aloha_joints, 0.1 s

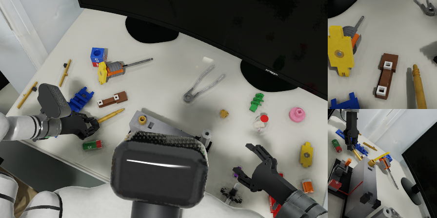R joints -49 110 -82 -115 -77 -72 42, 216 -180 191, 66 63 -41, 68 -28 68, 62. L joints 5 -101 90 84 108 62 -110, 321 241 30, 42 -49 -76, -76 -65 0, 24. Camera -44 -20 981, 42 5 -91, 13 -99 0
[0.088, -1.759, 1.567, 1.458, 1.881, 1.089, -1.924, 0.39, -0.853, 1.917, -1.437, -2.006, -1.343, -1.261, 0.728, 1.00]

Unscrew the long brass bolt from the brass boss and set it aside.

[0.088, -1.762, 1.568, 1.459, 1.879, 1.086, -1.921, 0.00, -0.853, 1.917, -1.437, -2.006, -1.343, -1.261, 0.728, 1.00]
